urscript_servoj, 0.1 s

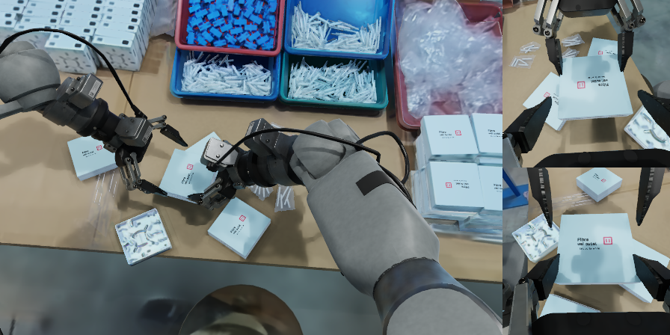R joints -133 -56 71 76 80 5 -50, 541 -43 85, 0 71 -71, 100 0 0, 84. L joints -24 -51 67 -79 -55 17 53, 540 -9 96, 0 -71 -71, -100 0 0, 100. Camera 240 -239 852, 41 12 -90, 28 -96 0
servoj([-2.3195, -0.9771, 1.2380, 1.3315, 1.3947, 0.0942, -0.8725]) # right
rq_move(42) # right
servoj([-0.4210, -0.8944, 1.1712, -1.3729, -0.9634, 0.2984, 0.9187]) # left
rq_move(1) # left

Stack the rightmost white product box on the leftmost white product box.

rq_move(144) # right
servoj([-0.4100, -0.9042, 1.1746, -1.3661, -0.9597, 0.2907, 0.9098]) # left
rq_move(0) # left
